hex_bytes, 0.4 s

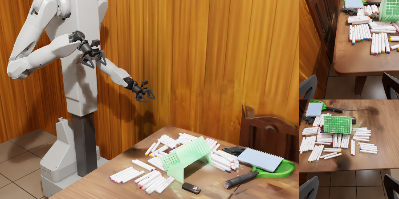R -284 398 1658, 62 63 -47, -62 2 -79, 89. L 3 733 2011, 73 38 -58, -63 1 -78, 89. Base. Head 0 42. Camera 920, 0 34 94, 100 0 0

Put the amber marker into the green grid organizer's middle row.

80080080080080080001F8008008008008008000318FC80A7C5800800
